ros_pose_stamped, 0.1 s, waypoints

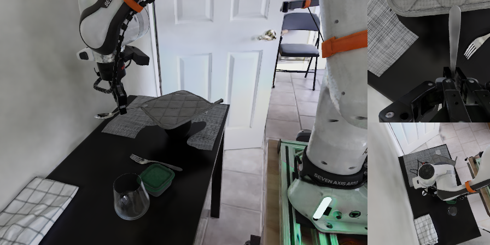R 587 -101 161, -3 -2 -100, -68 73 1, 6. Camera 178 498 551, 27 -79 -54, -95 -29 -4
pose: {position: {x: 0.5871, y: -0.1009, z: 0.1605}, orientation: {x: 0.368, y: -0.930, z: 0.004, w: 0.019}}
gripper: {position: 0.0061}

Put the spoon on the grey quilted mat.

pose: {position: {x: 0.5516, y: -0.1282, z: 0.1707}, orientation: {x: 0.293, y: -0.956, z: 0.006, w: 0.015}}
gripper: {position: 0.0000}
